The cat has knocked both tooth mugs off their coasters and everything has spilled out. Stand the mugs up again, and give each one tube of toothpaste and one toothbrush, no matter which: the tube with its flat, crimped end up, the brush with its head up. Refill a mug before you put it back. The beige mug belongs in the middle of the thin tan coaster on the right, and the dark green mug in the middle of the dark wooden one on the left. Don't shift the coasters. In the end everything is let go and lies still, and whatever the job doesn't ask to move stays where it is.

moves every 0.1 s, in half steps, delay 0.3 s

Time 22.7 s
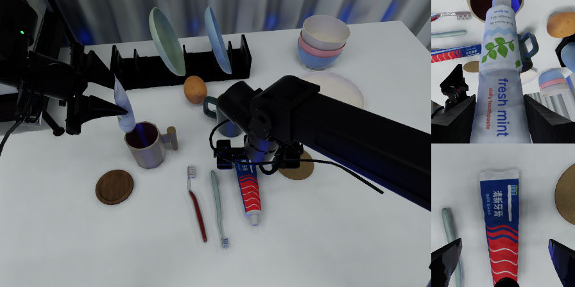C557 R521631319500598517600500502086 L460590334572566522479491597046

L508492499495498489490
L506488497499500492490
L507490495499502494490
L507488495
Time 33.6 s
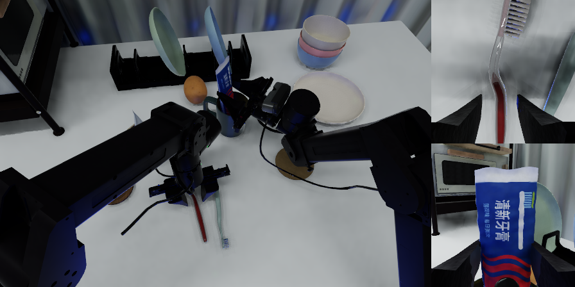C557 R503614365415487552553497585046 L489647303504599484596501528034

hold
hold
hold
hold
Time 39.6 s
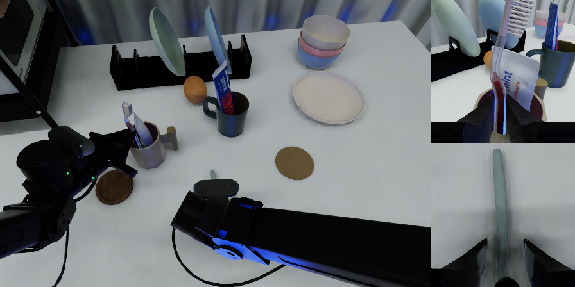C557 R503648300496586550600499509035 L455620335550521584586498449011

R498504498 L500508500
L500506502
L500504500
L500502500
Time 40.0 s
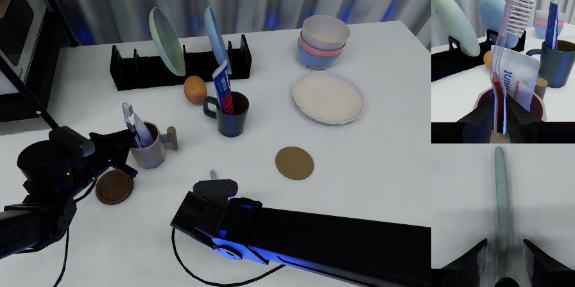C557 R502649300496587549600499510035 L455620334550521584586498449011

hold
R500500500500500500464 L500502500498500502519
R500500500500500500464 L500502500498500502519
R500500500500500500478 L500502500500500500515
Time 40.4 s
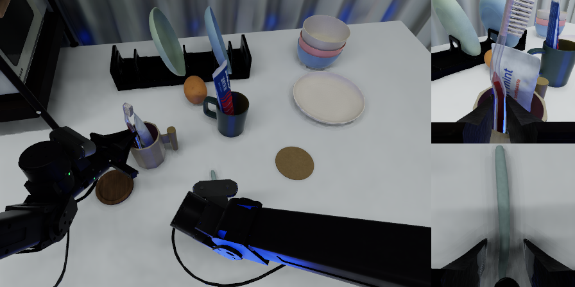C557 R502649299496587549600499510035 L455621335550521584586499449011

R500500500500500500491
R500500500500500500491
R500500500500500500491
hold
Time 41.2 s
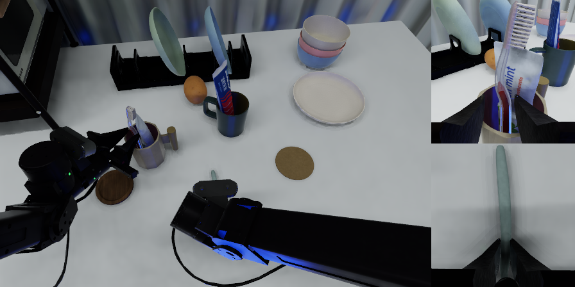C557 R502649299496587549600499510010 L455621334550522584586498449029

R521404511481530526491 L468502446498476504500
R530394518474540533491 L482520449496466503500
R533384526469550541491 L508544455494464503500
R535384528464554546491 L522550464494464503500
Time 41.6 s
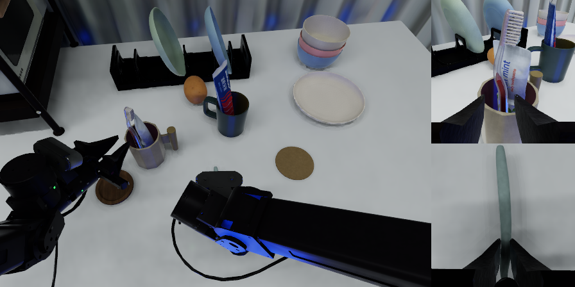C557 R504640299495589544600504505010 L450619327546522586588499453029

R534388534460558549491 L521538478496474502500
R531392540457560551491 L510524487498480500500
R526402548455562553491 L500506496500488500500
R522410553453562555491
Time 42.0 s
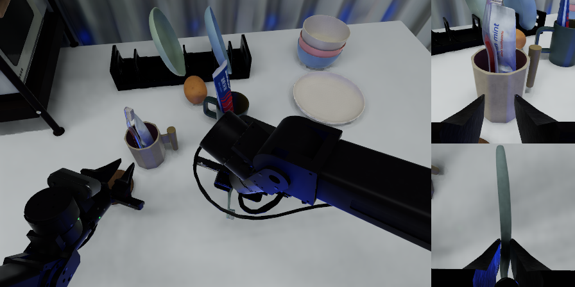C557 R509618306481593531591528471010 L453627318528528592596501470029

R516424564451560556491 L496498502
R512432570451558556491 L496498500
R508448582449556558491
R503456587449554558491
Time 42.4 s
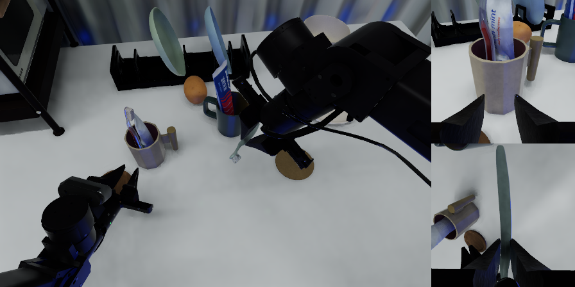C557 R513599317458589519558542431010 L454630317522529593597502476029

R500476599446550560491
R495488606448546560491
R494506602453538555491
R493514594458532547491
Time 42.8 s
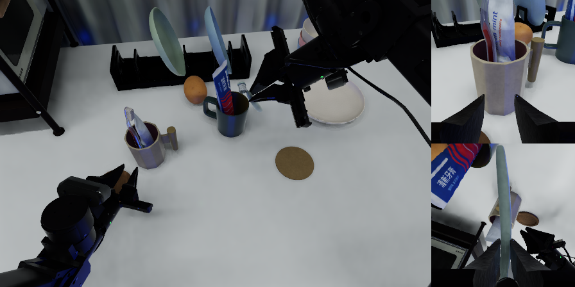C557 R515589337431571513509527404010 L454629317522529593597501477029

R492510566470522535491
R495508544479514524491
R496498520488506515491
R497498508493502507491
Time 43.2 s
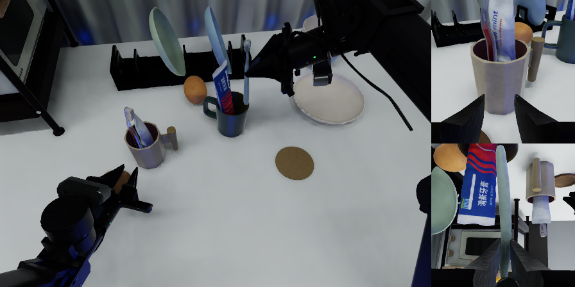C557 R514593353418555513485502401010 L454629317522529593597501477029

R500494500
R500494498
R500496498
R500496498
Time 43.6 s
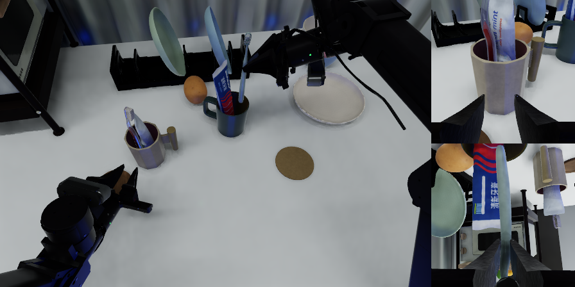C557 R513594357415550514481495402010 L454629317522529593597501477029

hold
hold
hold
hold
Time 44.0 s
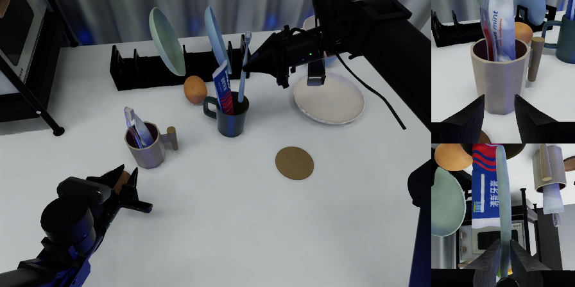C557 R513594357414549514481494402010 L454629317522529593597501477029

hold
R500508504502500500491 L501502508500500500540
R497518506504500500491 L504502515500500500540
R497540508 L509506527502502498540
R495554505504502497491 L512510538502500498525
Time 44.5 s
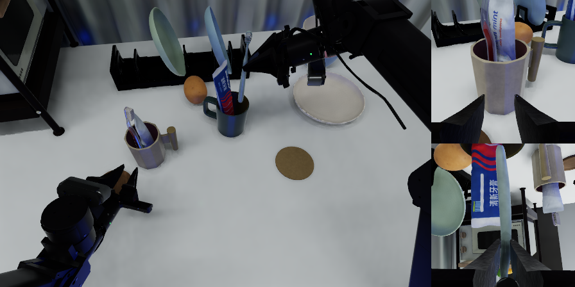C557 R513594357414549513481494402010 L454629317521529593597501477036

R495564505504502497491 L513510544502500500513
R495570505505502495491 L514508548
R496564503 L516512552
R496558503502502496491 L515514556
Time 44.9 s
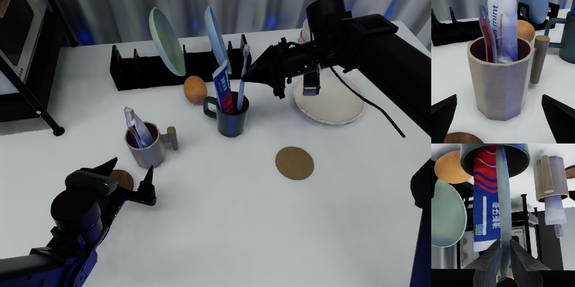C557 R513605358415550514480493402010 L455632323521530593597501477087

R496546503 L516512552
R498540504502500496491 L513510544
R498530504 L509508529
R498522502 L506508517
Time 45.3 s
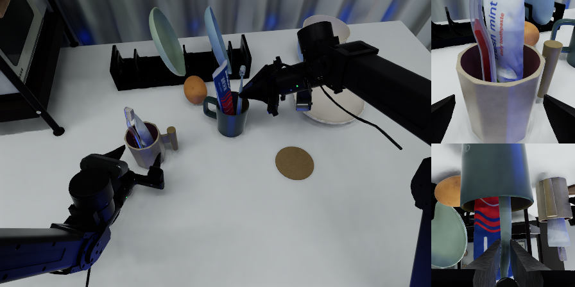C557 R513615357415551514480493402010 L458634332521529593597501478087

R498512502 L503506506
R500508502 L502506502
R500506502 L502504502
R498506502 L502504502
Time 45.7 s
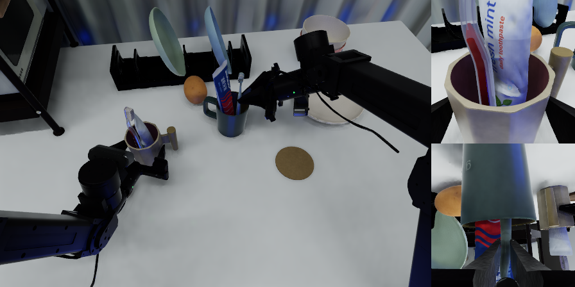C557 R513619357416552514480493402010 L459635337521529593597501478087

R498506502
R498506502
R500504502
hold
hold
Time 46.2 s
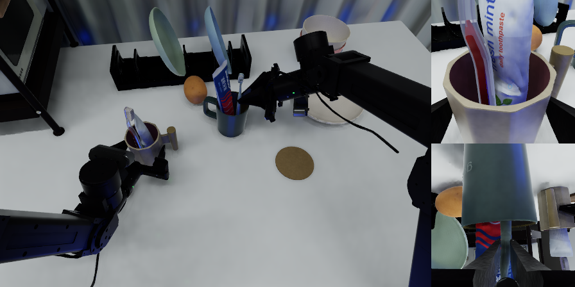C557 R513619358416552514480494402010 L459636337521529593597501478087

hold
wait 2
R500500500498500500522 L500498500500502498460
R500500500498500500522 L500498500500502498460
R500500498498500500516 L502498500500502500460
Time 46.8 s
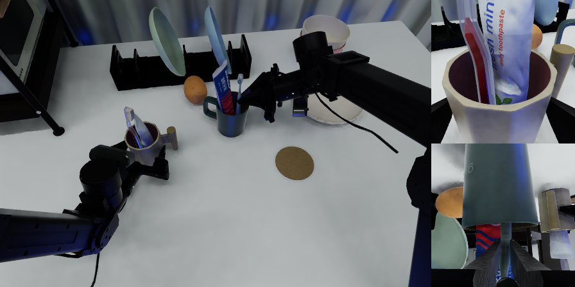C557 R513620358416552514480494402010 L459636337521529593597501478087

L502498500500502500460
L502498500500500500460
hold
hold
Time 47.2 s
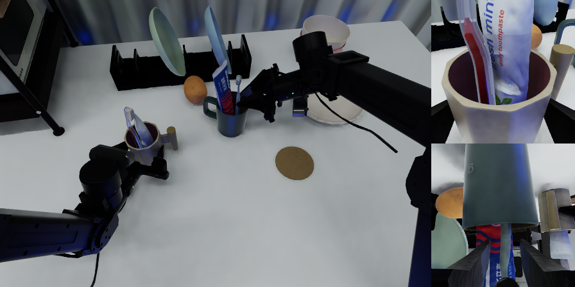C557 R513620358416553514480494402030 L459636337521529593597501477080

R509494495 L500496498
R515488492 L500490498
R535470490502498500500 L507480491500502500490
R553454492506498501500 L516468484500504500490
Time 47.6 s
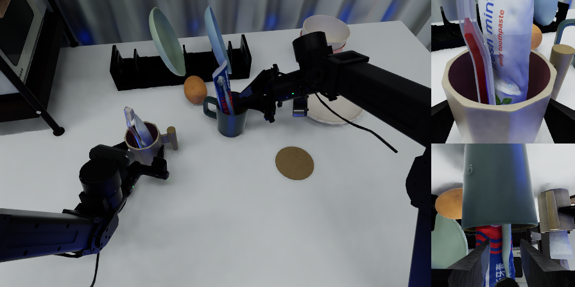C557 R513620358416553514480494402030 L459636337521529593597501477080

R568444488520496498500 L536464472504510498490
R573440481533496496500 L549460464506512497490
R573446465554492490500 L562470457506516499490
R572454452568490484500 L568472458506516499490
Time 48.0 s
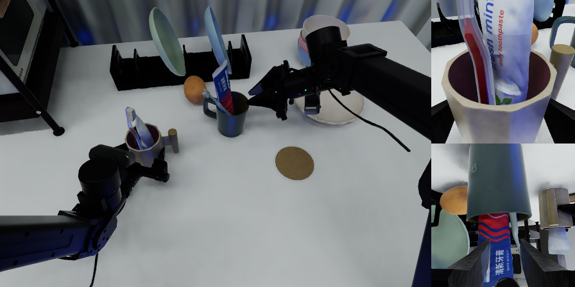C557 R520615356417553515480496402030 L461634334523532592597501475080

R571462444584490476500 L573476463506516499490
R574464442592490469500 L575476467506514497490
R576470441593490463500 L578476475506514497490
R577474443594490457500 L579476481506514497490
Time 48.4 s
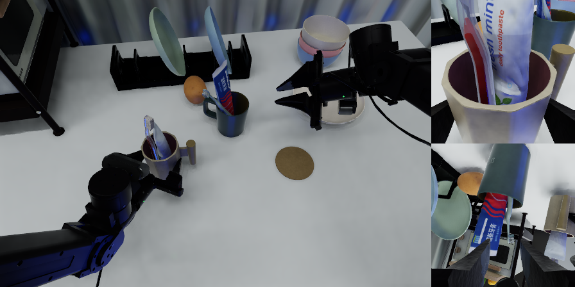C557 R534606348419552528485528405030 L473632326534533588593501464080

R576480441591492451500 L582474490506512497490
R576482441589494446500 L583478494506512497490
R576486441584494440500 L585482500504512497490
R574490440580496435500 L584482504504512497490
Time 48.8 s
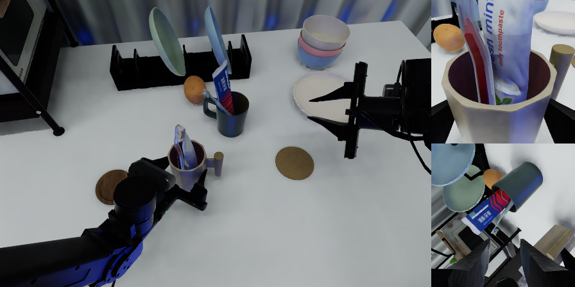C557 R548602335428547551502575434030 L488631320544533584588501453080

R572496438577498429500 L584482508504510497490
R572500438573498426500 L585482512504510497490
R572504438570500424500 L585484516504510497490
R572508438564502421500 L582484518504510497490
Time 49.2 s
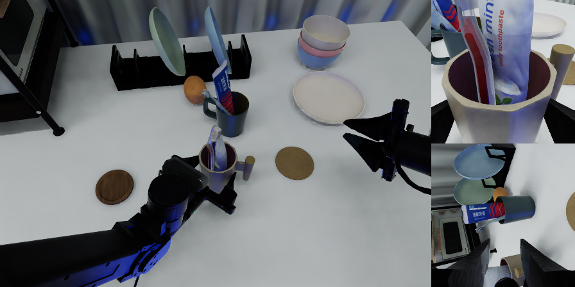C557 R562601322442540571534591476030 L505630319552533579583501444080

R563508445555504428500 L584484520504510497490
R554508450546504435500 L584484520504512497490
R539506464530504451500 L586486523504512497490
R525502477520502466500 L586486523504512497490
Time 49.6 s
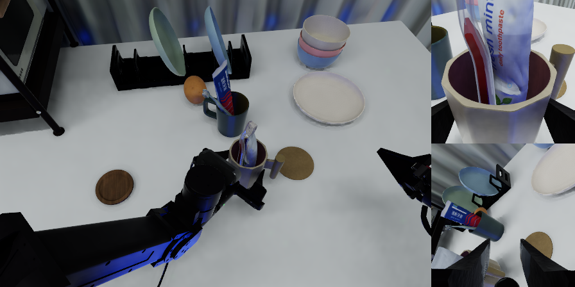C557 R578604309463529588575565510030 L522630322559533574578501437080

R510498487512500481500 L585486527504510497490
R501496494507498491500 L583484526505510495490
R498492498505498495500 L574484525505508495490
R498492498504498497500 L566482524505508495490
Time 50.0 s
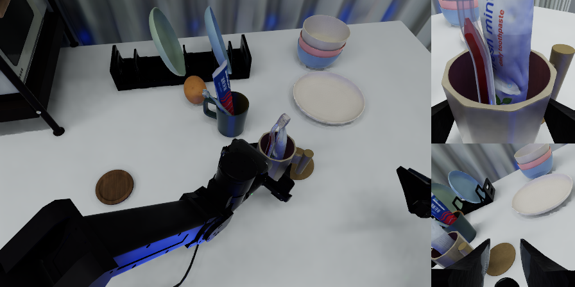C557 R584606305471525593587547514030 L536630326564533570573501432080

R498492500 L546482518504506497490
R498492500504498497500 L531482514504504497490
R500492500 L517484508504500497490
R500494500 L509484505505500495490
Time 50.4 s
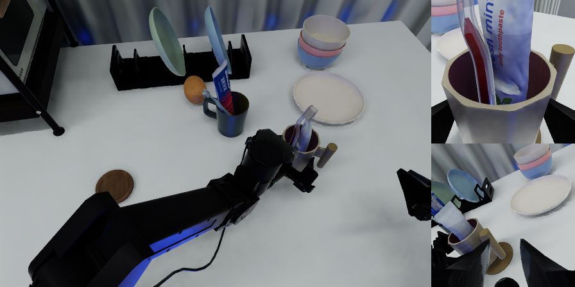C557 R584606304471525593588545515030 L550630330568532566569500428080

R500496500 L506484503505500495490
L506482503507500495490
L506482503507500495490
L506482503507500495490
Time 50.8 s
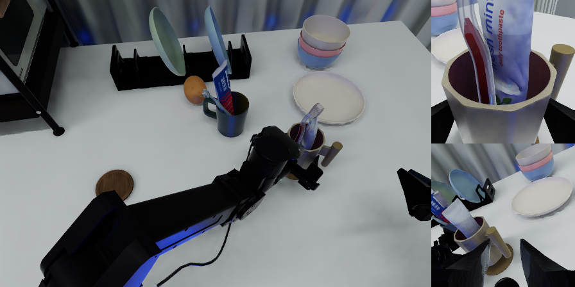C557 R584605304471524593588544516030 L551630331569533565569500427080

L506486503504500497490
L504490502
L502494502
hold
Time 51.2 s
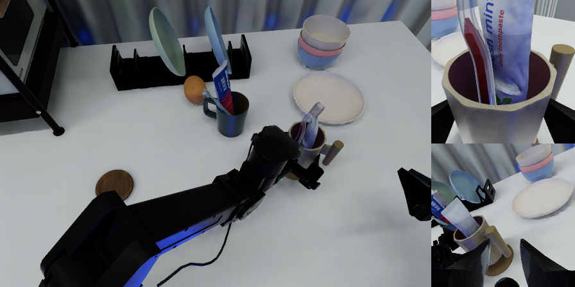C557 R584605304471524593588544516030 L552629331569531565568501427080

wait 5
L500504500
L502510500500498498490
L502522500
L502532500
L500532498
